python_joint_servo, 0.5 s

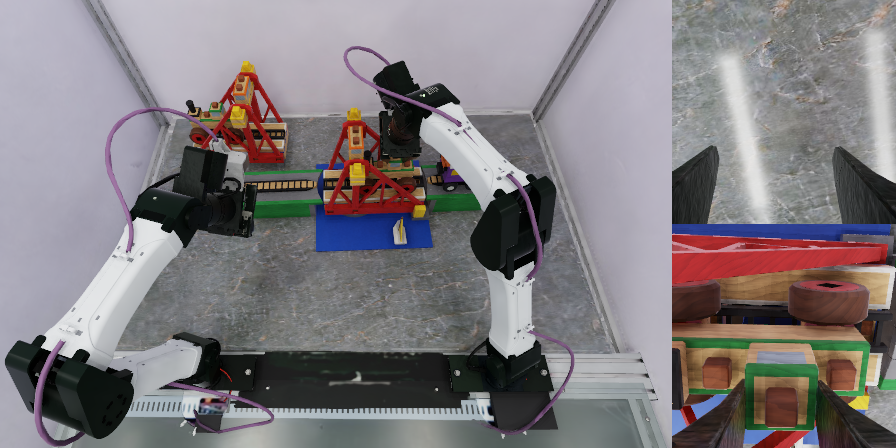R joints 26 122 121 -61 12 22, 448 -105 172, 50 2 -87, 4 -100 -1, 31. L joints -16 67 63 -50 -3 -5, 269 234 181, 56 -11 -82, -18 -98 0, 54. Camera -110 4 850, 49 3 -87, 1 -100 -3
right.servo_j([0.458, 2.135, 2.108, -1.061, 0.212, 0.381])
right.gripper.move(0.031)
left.servo_j([-0.280, 1.174, 1.092, -0.880, -0.053, -0.086])
left.gripper.move(0.054)

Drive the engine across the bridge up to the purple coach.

right.servo_j([0.383, 2.053, 1.981, -1.005, 0.177, 0.315])
right.gripper.move(0.018)
left.gripper.move(0.055)
